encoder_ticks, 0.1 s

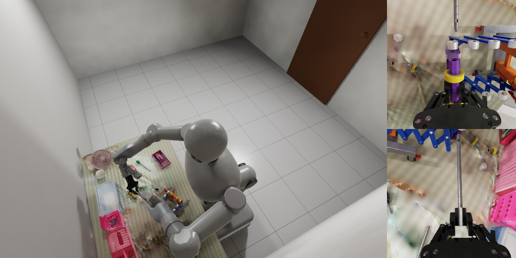R joints 60 39 -91 -36 26 -57 62, 454 -237 141, -7 72 -69, 82 44 37, 18. L joints -95 10 123 -95 -122 48 23, 344 -13 188, 5 -10 -99, -89 -46 1, 15. Camera 327 463 1615, -26 -56 -79, -90 43 0
2725,2489,1013,1635,2347,1401,2754,18,965,2158,3445,972,654,2594,2313,15

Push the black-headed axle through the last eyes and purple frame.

2726,2488,1014,1636,2347,1400,2752,0,965,2158,3445,972,654,2594,2313,0
